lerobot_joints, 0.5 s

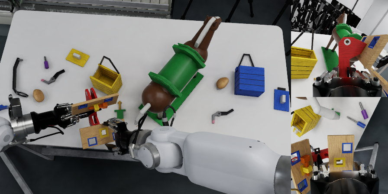R joints 77 63 -105 125 -102 12 6, 384 92 202, 27 61 -75, -87 -18 -46, 64. L joints 34 -16 10 -104 -87 23 37, 475 146 177, 38 -88 -28, -73 -47 50, 26. Camera 184 -41 1081, 35 1 -94, 4 -100 0
{"right_j1.pos": 77.3, "right_j2.pos": 62.9, "right_j3.pos": -105.5, "right_j4.pos": 124.8, "right_j5.pos": -102.1, "right_j6.pos": 11.6, "right_j7.pos": 6.1, "right_grip.pos": 73, "left_j1.pos": 34.0, "left_j2.pos": -15.5, "left_j3.pos": 10.0, "left_j4.pos": -104.0, "left_j5.pos": -87.3, "left_j6.pos": 23.2, "left_j7.pos": 37.5, "left_grip.pos": 30}

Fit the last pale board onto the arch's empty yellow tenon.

{"right_j1.pos": 75.6, "right_j2.pos": 65.4, "right_j3.pos": -105.2, "right_j4.pos": 122.0, "right_j5.pos": -104.7, "right_j6.pos": 9.7, "right_j7.pos": 7.6, "right_grip.pos": 26, "left_j1.pos": 33.5, "left_j2.pos": -15.4, "left_j3.pos": 10.8, "left_j4.pos": -104.0, "left_j5.pos": -87.4, "left_j6.pos": 23.0, "left_j7.pos": 37.5, "left_grip.pos": 0}
